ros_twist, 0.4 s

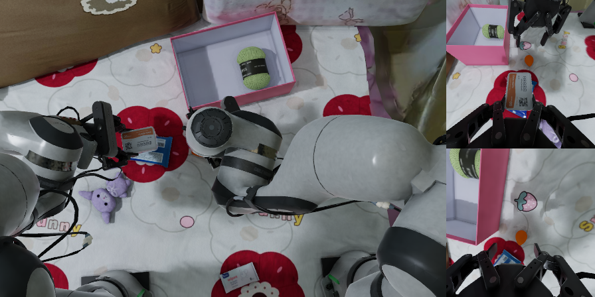R 369 57 86, 18 7 -98, -91 -37 -19, 89. L 380 238 84, 9 -57 -82, -99 -12 -3, 59. Camera 113 26 1111, 22 -2 -97, -7 -100 0

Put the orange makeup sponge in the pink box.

right_twist: {linear: {x: 0.000, y: 0.000, z: 0.000}, angular: {x: 0.00, y: 0.00, z: 0.00}}
right_gripper: {position: 0.090}
left_twist: {linear: {x: 0.001, y: 0.001, z: -0.001}, angular: {x: 0.00, y: 0.00, z: 0.00}}
left_gripper: {position: 0.038}
